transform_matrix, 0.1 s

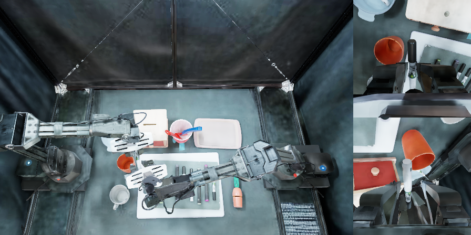R -16 146 157, 52 46 -72, -35 88 31, 29. L 25 152 166, 0 0 -100, 23 -97 0, 12. Camera -239 -4 1061, 42 -1 -91, -1 -100 0
right matrix: -0.778 -0.348 0.523 -0.016 -0.088 0.884 0.458 0.146 -0.623 0.310 -0.718 0.157; gripper: 0.029
left matrix: 0.973 0.232 0.004 0.025 0.232 -0.973 -0.002 0.152 0.003 0.003 -1.000 0.166; gripper: 0.012

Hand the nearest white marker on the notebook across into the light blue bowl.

right matrix: -0.779 -0.339 0.528 -0.023 -0.089 0.892 0.442 0.138 -0.621 0.297 -0.725 0.163; gripper: 0.030
left matrix: 0.973 0.232 0.005 0.031 0.232 -0.973 0.004 0.155 0.006 -0.002 -1.000 0.169; gripper: 0.000
